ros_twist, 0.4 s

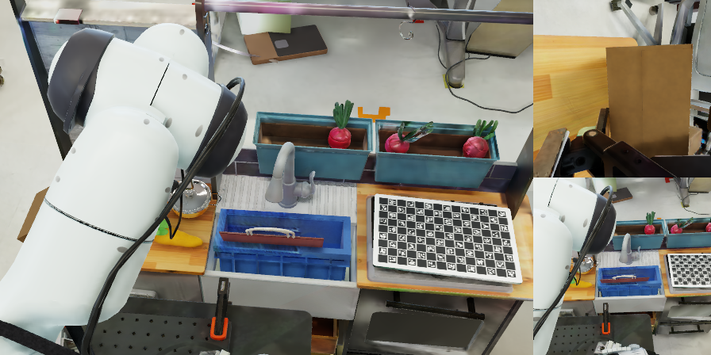R 547 213 136, -15 71 -69, -1 70 72, 84. Camera -185 -266 1120, 64 9 -76, 13 -99 0

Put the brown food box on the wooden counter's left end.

twist: {linear: {x: 0.000, y: 0.000, z: 0.000}, angular: {x: 0.00, y: 0.00, z: 0.00}}
gripper: {position: 0.084}
